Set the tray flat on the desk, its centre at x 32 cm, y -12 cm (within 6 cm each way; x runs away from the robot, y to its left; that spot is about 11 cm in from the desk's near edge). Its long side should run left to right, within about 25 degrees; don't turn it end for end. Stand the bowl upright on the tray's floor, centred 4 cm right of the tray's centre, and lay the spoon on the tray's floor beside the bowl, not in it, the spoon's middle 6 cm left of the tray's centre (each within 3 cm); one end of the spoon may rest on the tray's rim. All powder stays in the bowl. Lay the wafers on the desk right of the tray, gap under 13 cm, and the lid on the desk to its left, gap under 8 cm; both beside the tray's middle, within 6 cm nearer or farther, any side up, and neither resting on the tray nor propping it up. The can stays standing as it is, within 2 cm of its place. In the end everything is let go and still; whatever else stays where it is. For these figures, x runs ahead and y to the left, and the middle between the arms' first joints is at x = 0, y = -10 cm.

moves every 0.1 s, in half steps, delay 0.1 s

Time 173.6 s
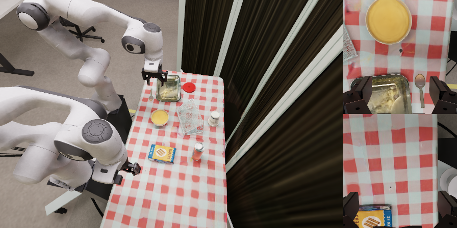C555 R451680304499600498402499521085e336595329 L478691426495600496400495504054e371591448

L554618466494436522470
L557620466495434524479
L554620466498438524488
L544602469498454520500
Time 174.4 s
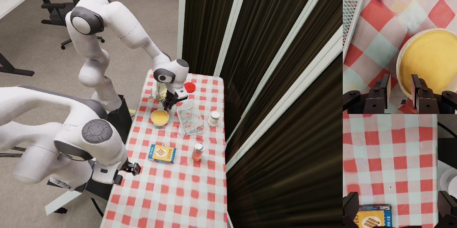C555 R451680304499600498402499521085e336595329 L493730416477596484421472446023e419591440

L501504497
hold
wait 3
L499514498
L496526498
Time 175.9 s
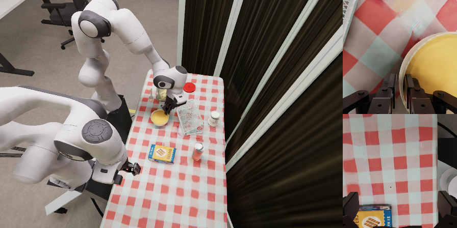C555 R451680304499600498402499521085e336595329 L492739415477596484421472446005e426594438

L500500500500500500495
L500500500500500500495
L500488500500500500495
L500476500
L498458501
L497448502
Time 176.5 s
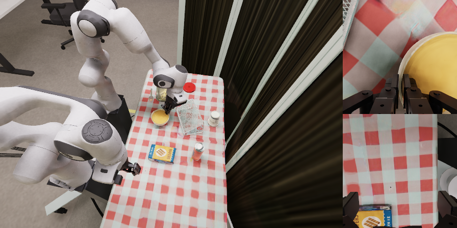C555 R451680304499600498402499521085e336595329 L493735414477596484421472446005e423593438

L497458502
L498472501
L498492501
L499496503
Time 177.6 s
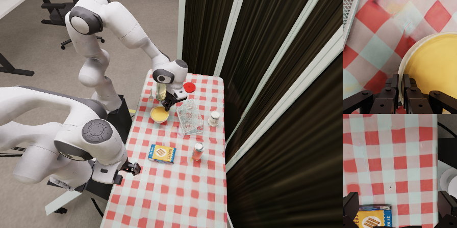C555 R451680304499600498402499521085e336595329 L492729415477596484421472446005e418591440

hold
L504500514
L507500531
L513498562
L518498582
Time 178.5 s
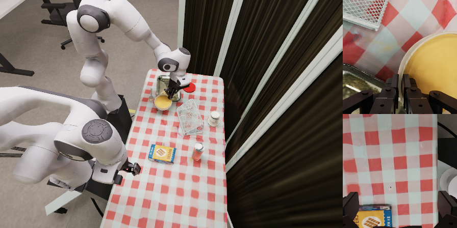C555 R451680304499600498402499521085e336595329 L498729445477596484421472446005e422592445

L527502616
L527508616
L524522595
L520532577
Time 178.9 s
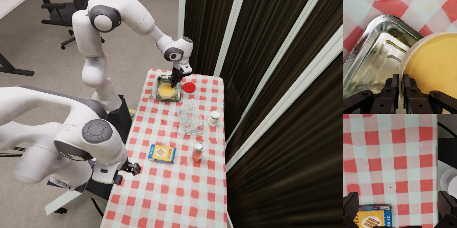C555 R451680304499600498402499521085e336595329 L504730469477596484421472446005e428595450

L511540535
L507538517
L503528501
L502518499
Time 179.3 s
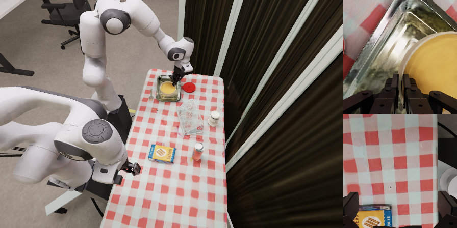C555 R451680304499600498402499521085e336595329 L505737474476596485421472446005e434598452

L503508498499500498519
L502506499499500498519
L502506499500500500518
L502506499500500500509
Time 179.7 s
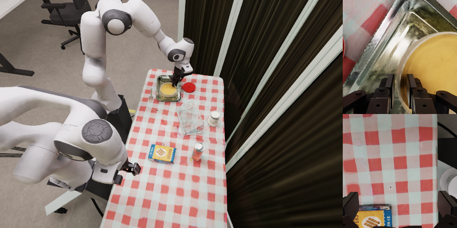C555 R451680304499600498402499521085e336595329 L505738474477596484421472446024e435599453

L502504499
hold
hold
hold
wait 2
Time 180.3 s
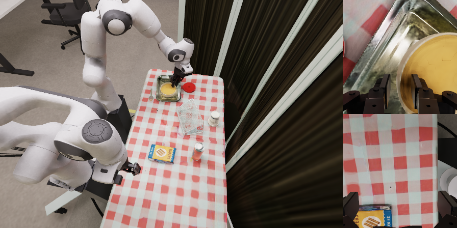C555 R451680304499600498402499521085e336595329 L505738474477596485421472446024e435599453

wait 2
L504482502
L506464506
L499438505500506500500
L487426505502514499500
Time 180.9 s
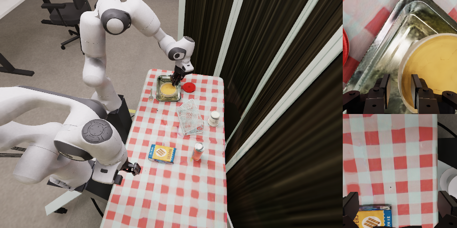C555 R451680304499600498402499521085e336595329 L506730475477596485419473448024e430596452

L455444494501520497500
L427468487500522496500
L390494475501534495500
L374498472503544494500
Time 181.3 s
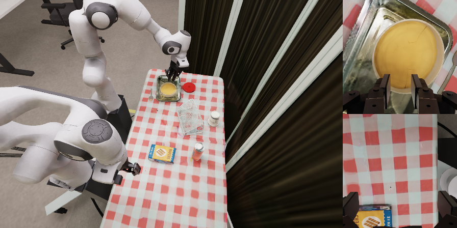C555 R451680304499600498402499521085e336595329 L494724473477597489411475463024e416591451

L367518467503546494500
L373540473503544494500
L401564482502534496500
L425568487502524496500
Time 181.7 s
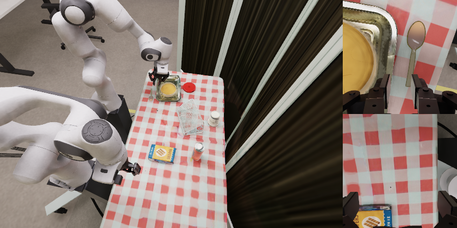C555 R451680304499600498402499521085e336595329 L466733466478598498403478493024e401587449

L465550495501514497500
L484536500
L499514503
L501504502
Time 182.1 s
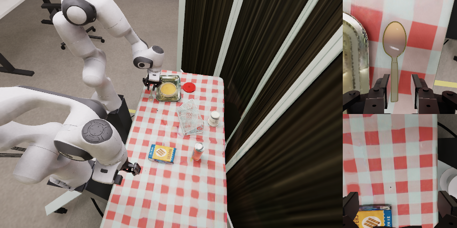C555 R451680304499600498402499521085e336595329 L463739466479598500402479497024e402588449

hold
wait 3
L500516500
L500530500
L500548500
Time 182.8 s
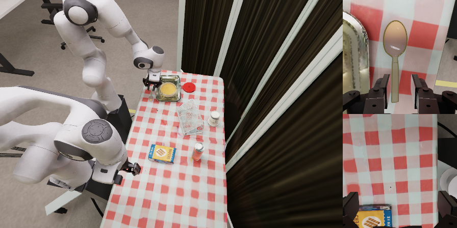C555 R451680304499600498402499521085e336595329 L463741466479598500402479497024e406588449

L501552502
L503538501
L504522502
L504506500500500500476
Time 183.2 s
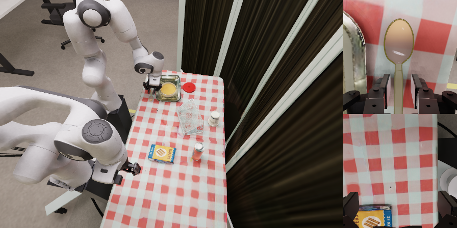C555 R451680304499600498402499521085e336595329 L462749466479598500402479497024e415590450

L503504501500500500476
L502504499500500500479
L502504499500500500488
L502504499500500500491
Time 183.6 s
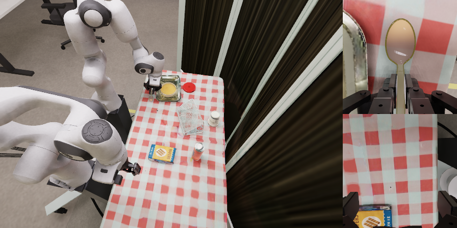C555 R451680304499600498402499521085e336595329 L463749466479598500402479498008e415590450

L502504499500500500491
L502492499500500500491
L502478499
L500460500
L498448501
L497460502
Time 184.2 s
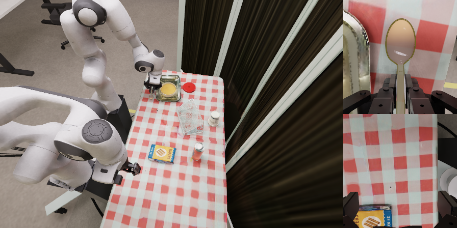C555 R451680304499600498402499521085e336595329 L463742466479598499402479498008e409589450

L498476501
L498494501
hold
hold
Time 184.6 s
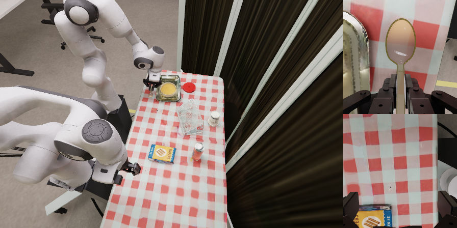C555 R451680304499600498402499521085e336595329 L463739466479598499402479498008e402588449

hold
L498478501500496500491
L498458501500492500491
L515434517500476500491
L530428531500460500491
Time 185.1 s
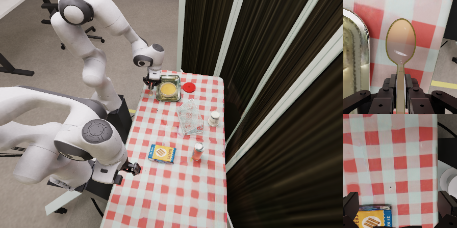C555 R451680304499600498402499521085e336594329 L463732467480598498403479489008e399587449

R510514508502500499470 L558448559498442501491
R516530516504500500470 L573468573498430501491
R535562532511500498473 L583496581498426501491
R548582541514500496482 L585506577499424503491
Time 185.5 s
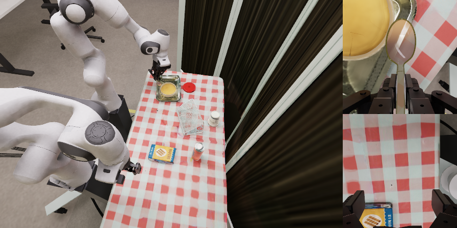C555 R454686307499600502402499521063e341593327 L477724481483598488420480444008e403588451

R559600553522500494492 L576528566498428501491
R562608558528500493500 L570548563498434501491
R567610558533500492500 L549582543500444500491
R567612558532500491500 L534598526500454500491
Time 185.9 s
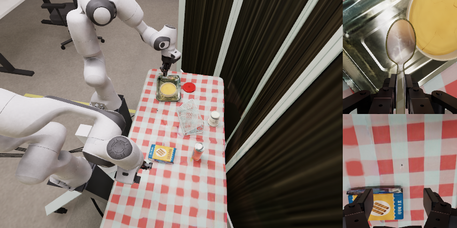C555 R466707319503598520402499521055e362588322 L491733494490598481457479412008e421593456

R568608560530500492500 L516584507499476498491
R568608560528500493500 L509562504501494497491
R559594549520498495500 L505530501
R552582537515500494500 L503520501
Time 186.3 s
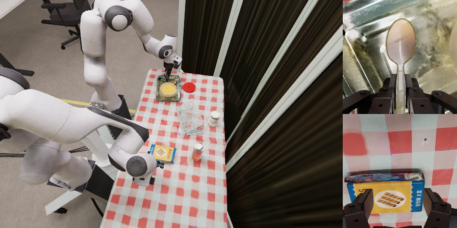C555 R478730330507592538402499521055e388590321 L492747495492598481466479408008e433599459

R528552520507500496500 L501510502499500498514
R514536512 L502506503499500498513
R504514502 L503502501500500500513
R504502502 L503502501500500500505
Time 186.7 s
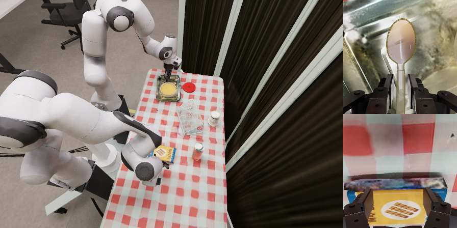C555 R481738333508591541402500521055e401594323 L492748495493598481466479408021e434600460

hold
hold
hold
hold
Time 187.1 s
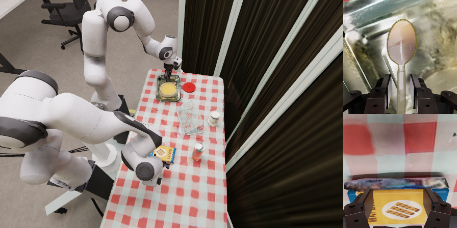C555 R482738333509591541402500521055e402594323 L493748495493598481466479408022e434599459

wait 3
L500482500
L500462500
L497420490497506499500
L494396482497514499500
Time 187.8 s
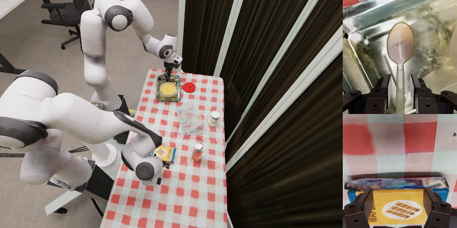C555 R482738333509591541402500521055e402594323 L493741495493598480464479409022e429597458

L492400451496520498533
L492420428495522496533
L491460387494528494530
L493480370493534492521
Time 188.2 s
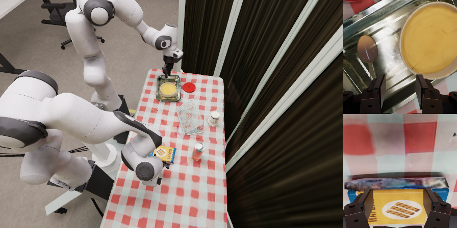C555 R482738333509591541402500521055e402594323 L493724480492597477448477418042e414590453

L490496357490538492512
L493500358489538490500
L493502362490540487500
L494500360489544486500
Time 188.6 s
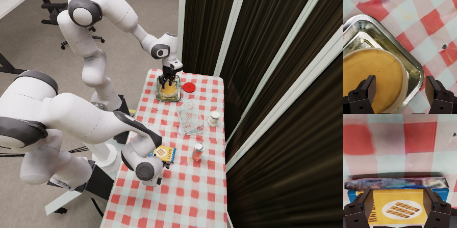C555 R482738333509591541402500521055e402594323 L491723450491596473425476439054e407588448

L495500359488544484500
L494500360487544487500
L495500361488542484500
L495500361488542484500
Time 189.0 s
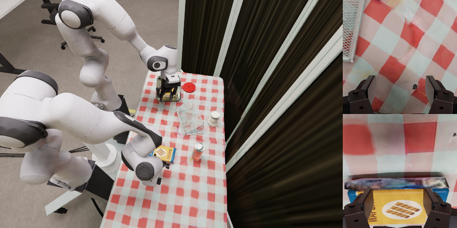C555 R482738333509591541402500521055e402594323 L490723420491594467407480470054e406588443

L496502360488540484500
L496504360489538486500
L501502360491536485500
L497504362492534486500
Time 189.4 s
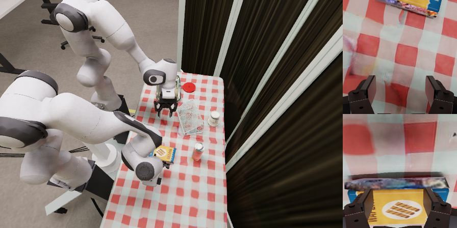C555 R482738333509591541402500521055e402594323 L489723391491592462400491500054e410589437

L497518369493528488500
L500532382491522489500
L501558423495516491500
L501570455497512495500
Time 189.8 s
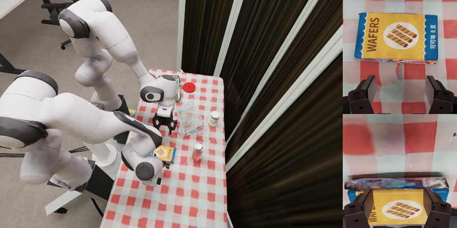C555 R482738333509591541402500521055e402594323 L488729366491591459402498519054e418592430

L505558488
L504538495
L504512500
hold
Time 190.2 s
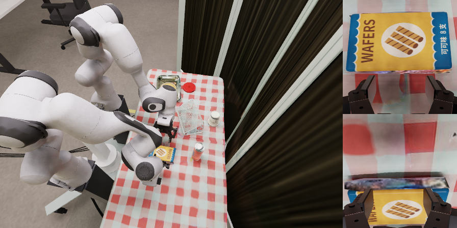C555 R482738333509591541402500521055e402594323 L488738365490591459402499521054e426596425

hold
hold
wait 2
R503516501 L500516504500498500500
R506532503502498499500 L500530507
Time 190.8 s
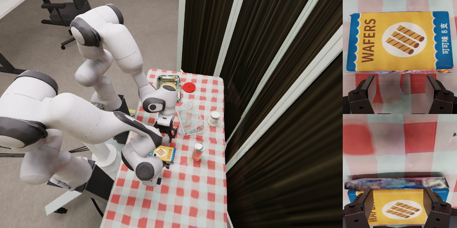C555 R482738333509591541402500521055e404595323 L488739365491591459402499521054e428597425

R506552503 L500548507500496500500
R507556500500496500500 L503552501
R506540499 L504538495
R504522500 L502524496
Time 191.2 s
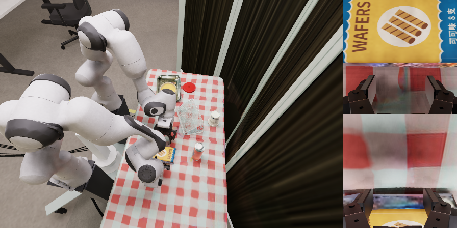C555 R482749333507591541402500518055e410598324 L488749366491591459402499519054e433600423

R505506509 L501506490
R505502516 L499500482
R505502520 L498500480
R506502515 L500500484
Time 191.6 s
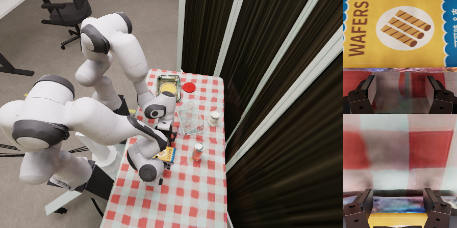C555 R483749336508591541402500518055e412599324 L488749363491591459402499519054e435602422

R503502510 L498502489
R503502510 L498502489
R505482509 L499480491
R504462507 L499460491
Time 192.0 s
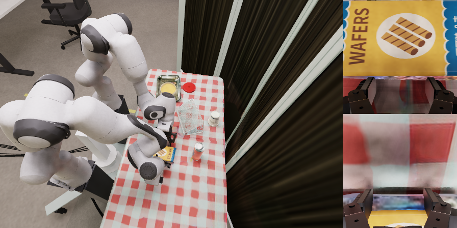C555 R483749337508591541402501519055e410598324 L488749363492591459402500519054e433601422

R502450508 L498448492
R496454509 L491454493
R496480509 L491480493
R498494508 L495494491
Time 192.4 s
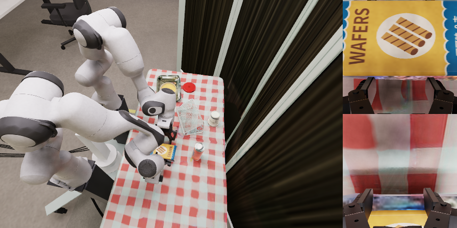C555 R483740337509591541402501519055e405595324 L488741363492591459402500519054e429598424

R500500507 L495500491
R502500508 L498498492
R502500508 L498498492
R502500508 L498498492
R502500508 L498498492
R502498508 L498498492
R502498508 L498498492
R501498506 L497498490
R501498506 L497498490
R501498506 L497498490
R502498508 L498498492
R502498508 L498498492
R491498496 L486498480
R480498486 L476496468
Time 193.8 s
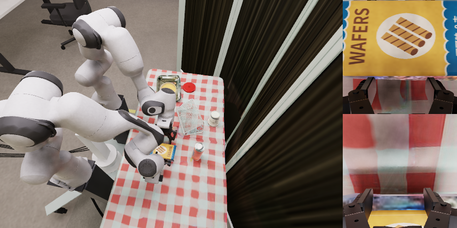C555 R482741335508591540402501519055e404595323 L487741361492591459402499519054e428598423

R459496462 L456496445
R446492448 L441494432
R429490431 L424492415
R421490421 L416492406
